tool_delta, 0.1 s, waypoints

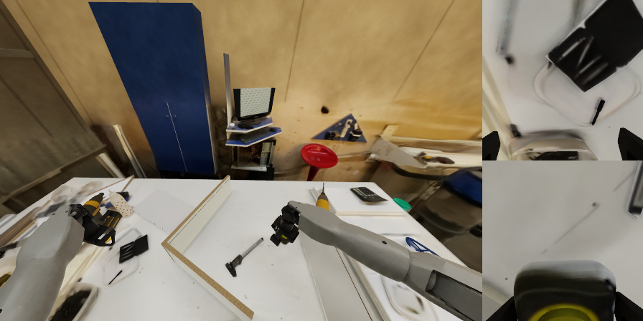R 217 715 344, 0 100 -1, -70 1 71, 70. L -633 667 292, 0 100 0, 98 1 -20, 89. Base. Camera 821, 0 58 82, 100 0 0

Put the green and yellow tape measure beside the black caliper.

R512541507498498501475 L499500501500501500500 B500500500
